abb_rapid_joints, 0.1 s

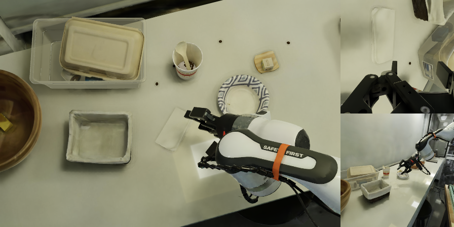R joints -94 49 74 -151 18 185 -5, 525 -39 131, 55 48 -68, 50 46 73, 62. Camera 257 140 1356, 24 -10 -96, -37 -93 0
MoveAbsJ [-94.1,48.8,74.4,-151.0,17.8,185.3,-5.0], vmax, fine, tool0;
g_MoveTo 61.7;

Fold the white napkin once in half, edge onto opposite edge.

MoveAbsJ [-94.2,43.7,75.8,-151.6,19.6,183.7,-1.8], vmax, fine, tool0;
g_MoveTo 61.9;
